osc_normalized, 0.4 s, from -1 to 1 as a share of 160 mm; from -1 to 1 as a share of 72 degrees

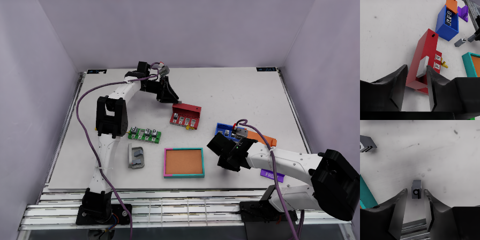R 182 -176 43, 48 -15 -86, -34 -94 -2, 29. L 489 31 92, -13 -97 -18, -91 5 41, 35. Camera -172 7 881, 56 1 -83, -2 -100 -2

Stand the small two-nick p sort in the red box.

[-0.018, -0.011, 0.064, -0.013, 0.014, -0.001, 1.00, 0.000, 0.000, 0.000, 0.000, 0.000, 0.000, 0.17]
